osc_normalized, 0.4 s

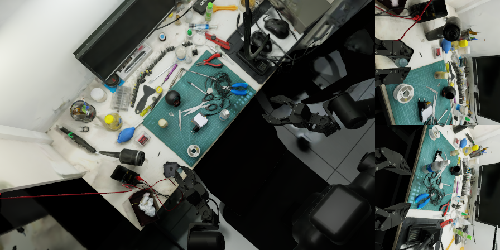R 391 -222 135, 72 20 -66, 26 -96 0, 69. L 496 220 88, 77 -16 -61, -20 -98 -1, 22. Camera 513 160 1434, 7 -8 -99, -75 -66 0

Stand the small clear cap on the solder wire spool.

[0.000, 0.000, 0.000, 0.000, 0.000, 0.000, -0.30, 0.037, -0.285, -0.010, 0.005, -0.003, -0.020, 1.00]
